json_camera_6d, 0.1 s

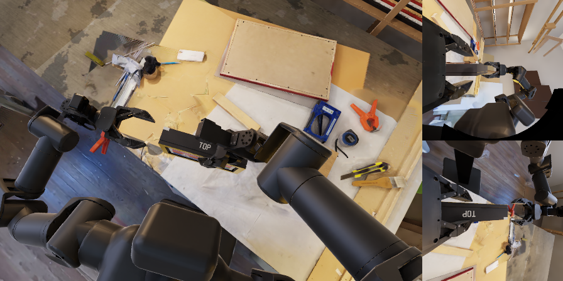R -18 25 696, -53 8 84, 27 -93 26, 56. L -189 -24 697, 96 28 -5, -28 93 -25, 75. Camera 957, 1 -29 -96
{"right": {"position": [-0.018, 0.025, 0.696], "rotation": [-0.804, -0.367, -0.468, 0.271, -0.926, 0.261], "gripper": 0.056}, "left": {"position": [-0.189, -0.024, 0.697], "rotation": [0.021, -0.253, -0.967, -0.282, 0.927, -0.249], "gripper": 0.075}}

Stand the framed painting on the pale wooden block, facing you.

{"right": {"position": [-0.018, 0.025, 0.696], "rotation": [-0.805, -0.367, -0.466, 0.271, -0.926, 0.262], "gripper": 0.015}, "left": {"position": [-0.189, -0.024, 0.701], "rotation": [0.029, -0.259, -0.965, -0.278, 0.926, -0.257], "gripper": 0.076}}
